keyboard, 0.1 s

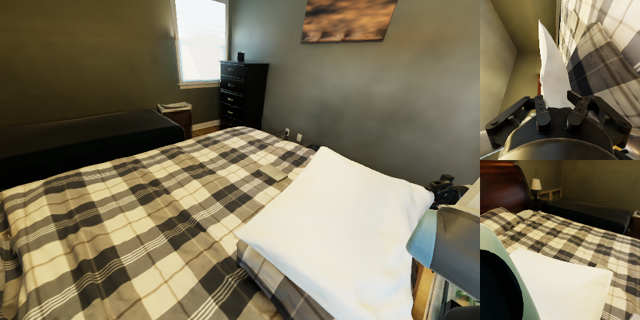R 735 448 538, -99 13 5, 13 99 -4, 39. Camera 644, 2 51 86, 100 -5 0

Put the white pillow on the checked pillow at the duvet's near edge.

> f1 x39
